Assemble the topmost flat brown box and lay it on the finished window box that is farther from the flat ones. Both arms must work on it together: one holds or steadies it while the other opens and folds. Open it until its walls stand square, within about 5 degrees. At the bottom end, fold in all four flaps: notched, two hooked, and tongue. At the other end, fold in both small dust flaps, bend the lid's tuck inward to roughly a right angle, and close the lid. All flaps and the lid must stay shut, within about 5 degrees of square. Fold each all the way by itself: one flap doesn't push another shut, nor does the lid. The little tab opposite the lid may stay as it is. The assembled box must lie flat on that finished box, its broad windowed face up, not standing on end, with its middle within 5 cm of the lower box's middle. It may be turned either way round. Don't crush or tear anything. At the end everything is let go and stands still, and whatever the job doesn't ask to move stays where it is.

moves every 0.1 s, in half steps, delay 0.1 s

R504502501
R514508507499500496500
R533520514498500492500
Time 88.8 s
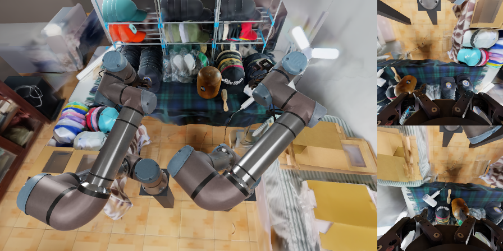C558 R588668415501587549400500502088 L433672421499589546400497505088

R553534524497500486500
R575548535495500481500
R593562542494500477500
R612576550493500471500
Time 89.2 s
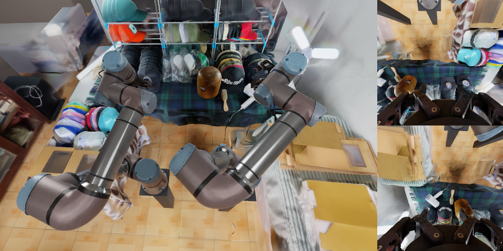C558 R594672418506587548400506502088 L433672421499589546400497505088

R623588555492500467500
R635600559491500463500
R639608560490502459500
R640616557489502457500
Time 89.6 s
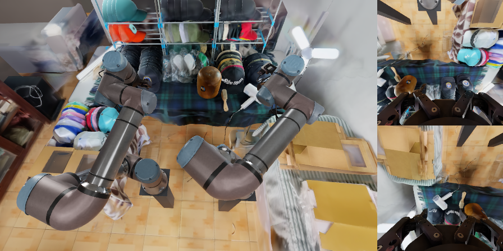C558 R610683425519587545402520501088 L433672421499589546400497505088

R639622551489504455500
R633624545488506453500
R625626536488506452500
R614624527490508451500
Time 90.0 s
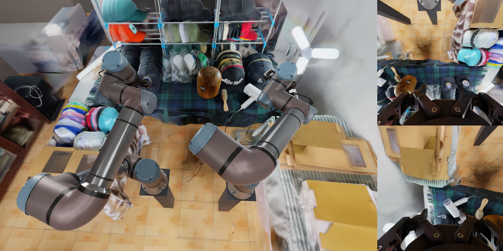C558 R627697431536584540408539502088 L433672421499589546400497505088

R601622518490508451500
R588616506490510453500
R575608493490512453500
R562600482493512454500
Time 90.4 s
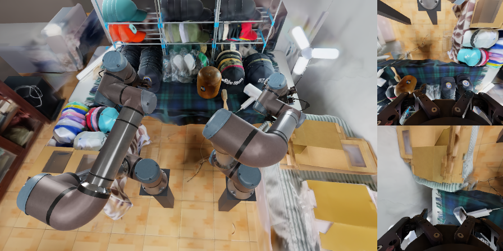C558 R639712434554577535418557503088 L433672421499589546400497505088

R550590471493512456500
R538580463494512460500
R528568456495512464500
R519558452495512466500
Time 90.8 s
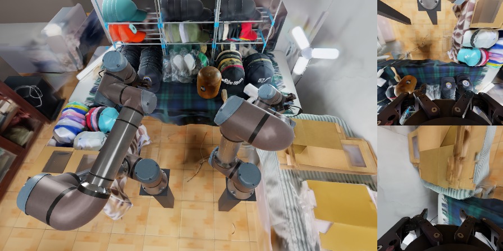C558 R645723430568566530429570505088 L433672421499589546400497505088

R510548452496512470500
R505540453496512474500
R501532456497510478500
R499524463498508482500
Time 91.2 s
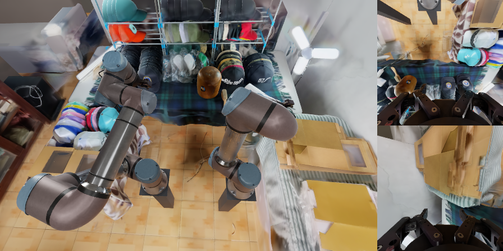C558 R646728425577558526439579507088 L433672421499589546400497505088

R499516473499506488500
R499510482498504492500
R499506490
R500504494
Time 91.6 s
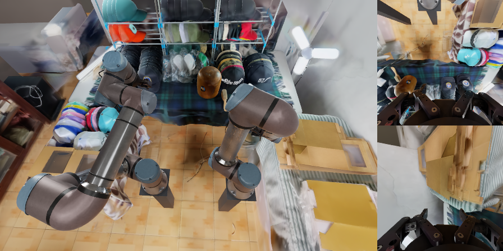C558 R646730422581554524443582508088 L433672421499589546400497505088

R499502496
R500502498
hold
hold
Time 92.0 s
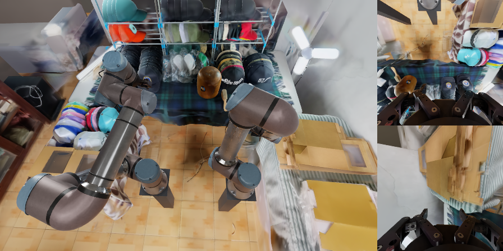C558 R646730421581554523443582508088 L433672421499589546400497505088

hold
R504506501500500500495 L509492502498502500500
R509512502500500500495 L515482502496504501500
R513516503500500500490 L524474504492504502500
R517520502502500500490 L528468505490506501500
R517520504502500500488 L531466507490506501500
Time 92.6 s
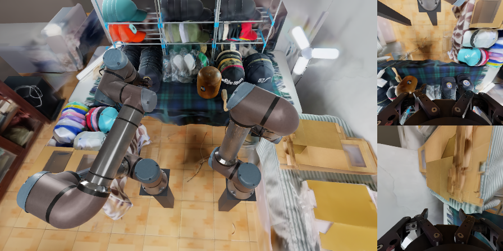C558 R647732421581554523443582507083 L435669421499590544400496506088

R519520503502500500491 L533464506490506501500
R517520504500500500488 L533464506490506501500
R519522503500500500491 L533464506490508502500
R519522503500500500488 L533464506490508502500
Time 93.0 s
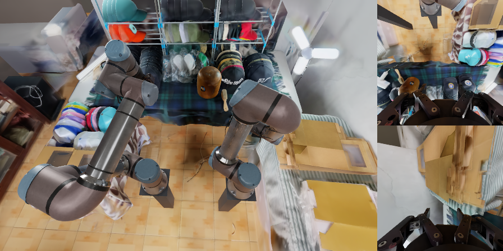C558 R649734422581554523443582508073 L439665422500592540400496509088

R519522503500500500490 L533464506490508502500
R519520503500500500487 L533464506490508501500
R519520503500500500491 L534464506490506501500
R519520503502500500488 L534464506490506501500
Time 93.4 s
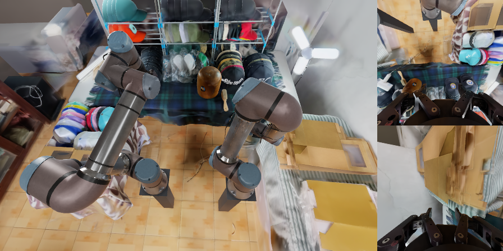C558 R651737422581554523443582507064 L443661422501593536401496512088

R519522503502500500490 L534464506490506501500
R519522503502500500488 L533464506490506502500
R519522503500500500491 L533462506490508502500
R519522503500500500487 L533462506490508502500
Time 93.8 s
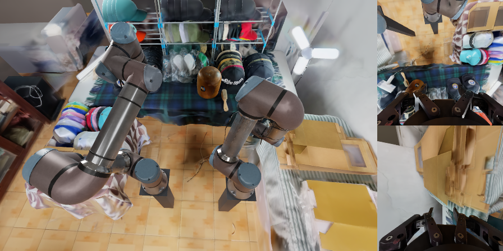C558 R653740422581554523443582508054 L447656423501595533401496515088

R519520503500500500490 L533462506490508501500
R517520504500502500488 L533464506490508501500
R517520504500502500491 L533464506490506501500
R516516504500500500493 L526472504492506502500
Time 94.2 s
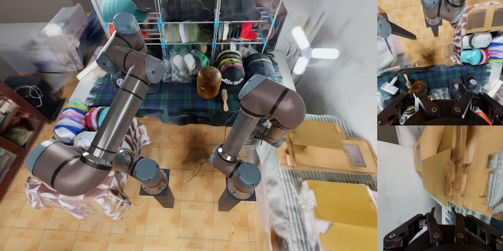C558 R655743422581554523443582508044 L451652424502596529402496518088

R515514502502500500491 L524474504492504502500
R513514503502500500493 L523476502492504502500
R513512503502500500495 L521478503492504502500
R513512503500500500490 L521478503494504500500
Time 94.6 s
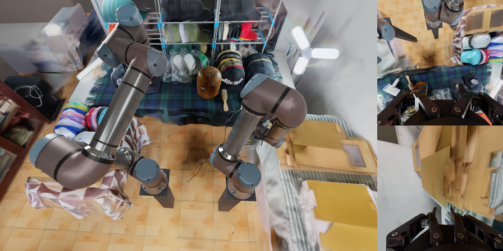C558 R657745423581554523443582508038 L453649424501597526402496520088

R511512503500500500492 L519478503494504500500
R511512503500500500495 L519480503494504500500
R511510503500500500495 L517482504494504501500
R509510504500500500493 L516484504494504501500
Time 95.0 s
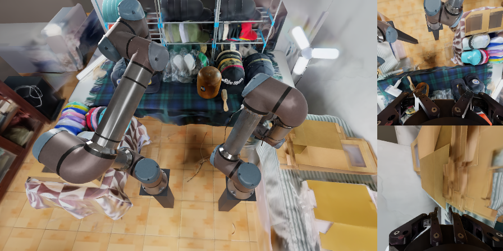C558 R658746423581554523443582508030 L456646424502597523403496522088

R509508502500500500495 L515484502
R509508502502500500495 L513486503
R509506502502500500495 L513486501496502501500
R509506502 L511488501
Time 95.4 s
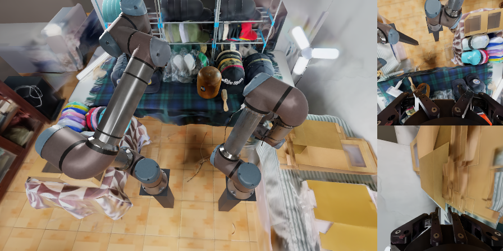C558 R659748423581554523443582508025 L457644425501598521403496523088

R507504502 L511490501496502501500
R507504502 L509492502
R505504503500500500495 L509492502
R505502503500500500495 L507492502
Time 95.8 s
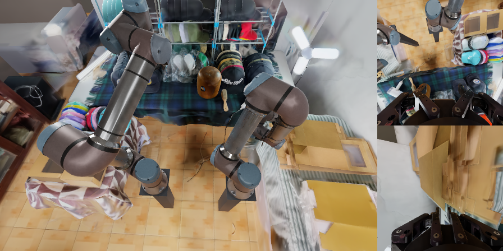C558 R659748423581554523444582508025 L458643425501598520403496524088

R504502501500500500495 L507494502498502499500
R504502501 L507494502
R504502501 L506494500
R504502501 L506494500
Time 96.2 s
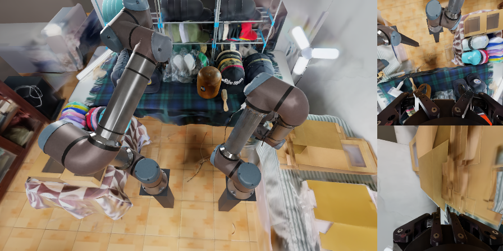C558 R660749423581554523443582508020 L459642425502598519403497525088

R504502501 L506494500498502500500
R504504501 L506494500
R504504501 L506494500
R504504501 L507494502
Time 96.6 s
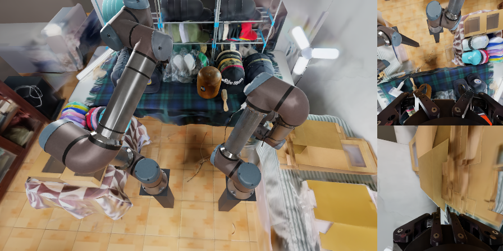C558 R660749423581554523443582508020 L460642425502598519403497525088

R504502501 L507494502498502500500
R502502501 L505494503
L504496501
L502498501
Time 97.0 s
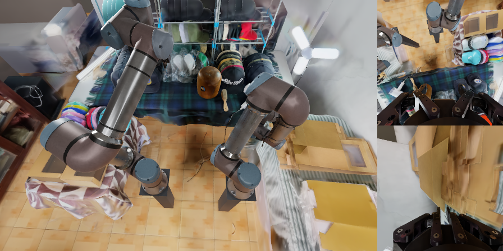C558 R661750423581554523443582508020 L460641425502598518403497526088

hold
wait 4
R504510499 L506492500498502500500
R508518500 L515482500494502501500
R516518498 L521476503492504502500
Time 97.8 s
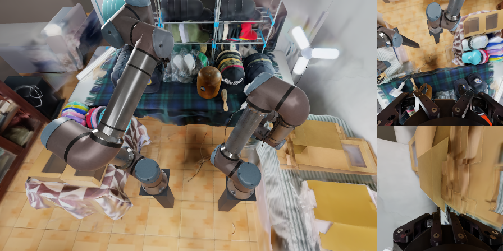C558 R661750423581554523443582508020 L461640426501598517404497526088

R522514497 L526470504492506502500
R524508496 L528468505492506500500
R528504495 L528468505492506500500
R522502497 L530468505490506501500
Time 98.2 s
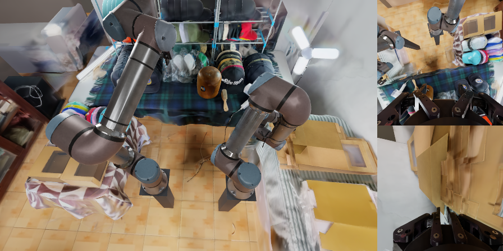C558 R663752423581554523443582508020 L464637426501599514404497529088

R518500498 L530466505490506502500
R514490498 L530466505490506502500
R512480499 L530466505490506502500
R514472497 L530466505490508502500
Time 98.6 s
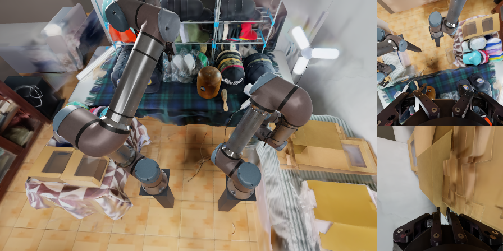C558 R666752423581554523443582508020 L468633427501600510405498531088

R516466498 L530468505492508500500
R522466497 L530468505492508500500
R526468496 L530468505492506500500
R524476496 L526472504492506502500
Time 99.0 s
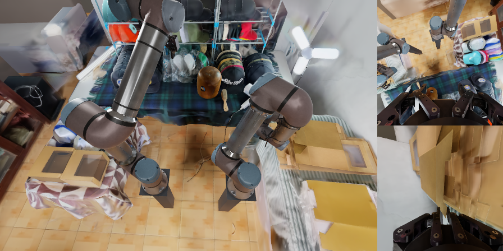C558 R668748422581554523443582508020 L471629427501600506406499534088

R522484497 L521476503494504501500
R518490498 L517482502494504501500
R516494498 L513486501
R514496498 L511488501
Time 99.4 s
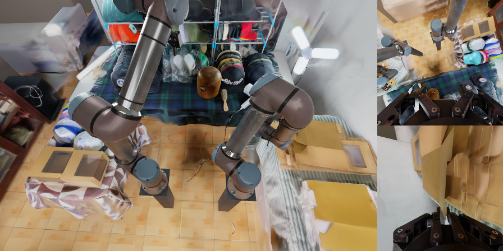C558 R670746422581554523443582508020 L474626428500600503407499536088

R512498499 L509490502
R510498499 L506492500
R510500499500500500490 L506492500498502500500
R508500500500500500490 L506494500
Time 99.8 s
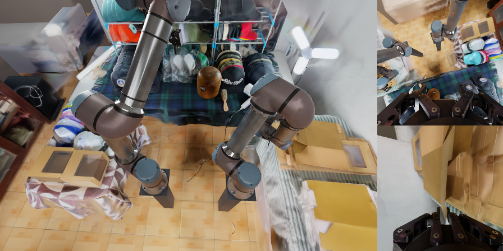C558 R671746422581554523444582508020 L475625428500600503407499537088

R508502500500500500490 L506494500
R508502498 L506494500
R508502498500500500495 L506494500498502500500
R508502498 L506494500
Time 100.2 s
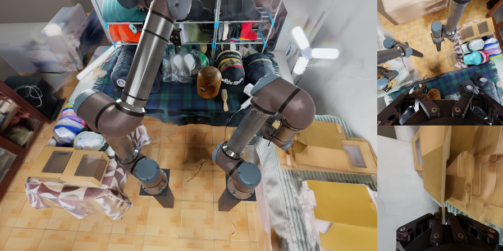C558 R672746422581554523444582508010 L475624428500600502407499537088

R508502500 L506494500
R508502500 L506494500
R508502500 L506494500498500500500
R508502500 L506494500
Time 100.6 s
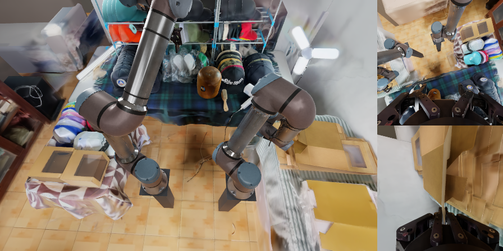C558 R673746422581554523444582508010 L476623428500600501407499538088

R508502498 L504494501498500500500
R506502499500500500490 L504496501
R504502499500500500490 L502496501
R502502500500500500490
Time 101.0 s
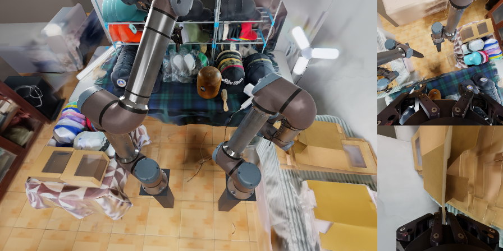C558 R674746422581554523444582508010 L477623428500600501407500538088

hold
R502500500500500500495
hold
hold
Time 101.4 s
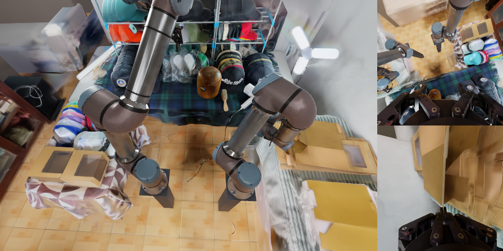C558 R674746422581554523444582508003 L477622428500600500407500538088

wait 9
R500484500501500504498
R502468500502500508498
R500448500504500516498
R498434500505500521498
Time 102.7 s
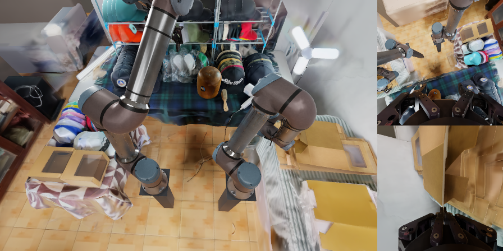C558 R674744422580555523442581509003 L477623428500600500407500538088

R492414500505500530498
R488400501507500535498
R482384501506500542498
R476372502508500548498
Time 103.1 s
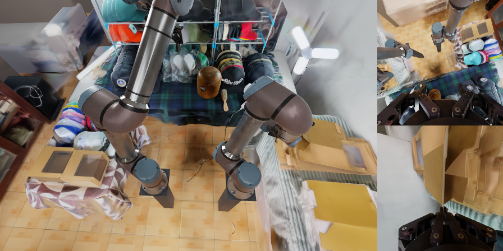C558 R674734422572564525432573510003 L477622428500600500407500538088

R469362502509502551498
R466354503510502555498
R461346502510502557498
R457340503509500560498
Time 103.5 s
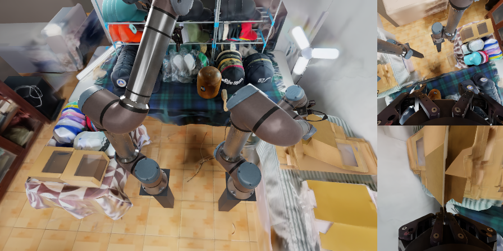C558 R671718423557578527418556513003 L477622428500600500407500538088

R453336502509500562498
R451334502510500564498
R449334503510500564498
R448336505510502565498
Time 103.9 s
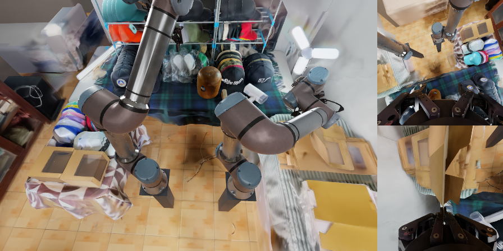C558 R666699424535589530406532514003 L477622428500600500407500538088

R446338506510502565498
R444340506512502565498
R444344506510502565498
R442346507510500565498
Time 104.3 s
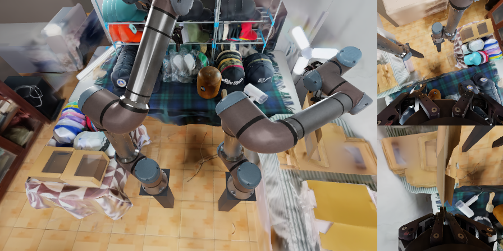C558 R659679424510593534401505515003 L477622428500600500407500538088

R436346508509500553498
R433346511506500542498
R429354512505500528498
R429362512502500516498
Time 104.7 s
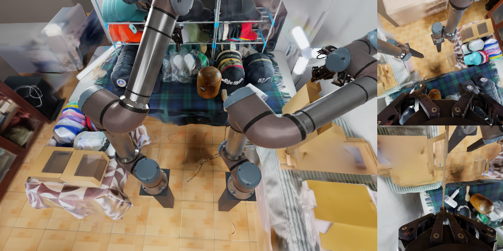C558 R652661425490592537403483515003 L477622428500600500407500538088

R445400510502500510498
R462434505
R478464503
R490484502
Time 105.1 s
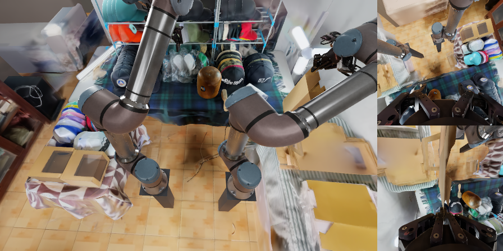C558 R645649426486591538403479515003 L477622428500600500407500538088

R496494501
hold
hold
hold
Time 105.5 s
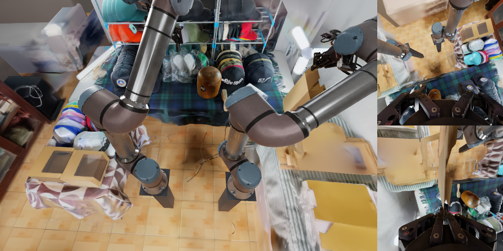C558 R645648427486591539403479515003 L477622428500600500407500538088

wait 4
R497500505
R486502518500502500498
R471504538500504500498
R448506563502508501498
R423508588503510503498
R394508612505512505498
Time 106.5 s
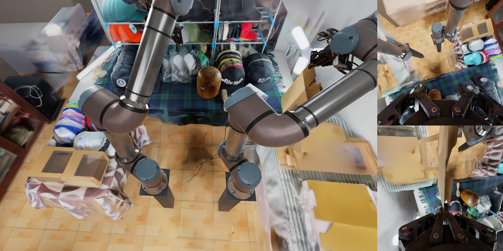C558 R641649432487591539404479517003 L477622428500600500407500538088

R364506630508514508498
R334506641511514512498
R306504646512516515498
R277504645515516517498
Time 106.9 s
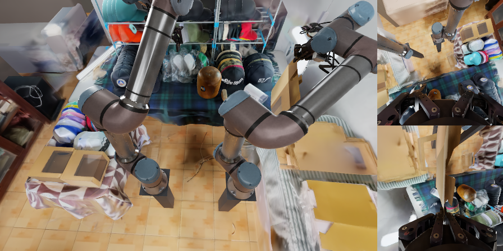C558 R624650448486589543406474522003 L477622428500600500407500538088

R321502607510512514498
R301500600511512518498
R280500591512512522498
R248498587513512526498
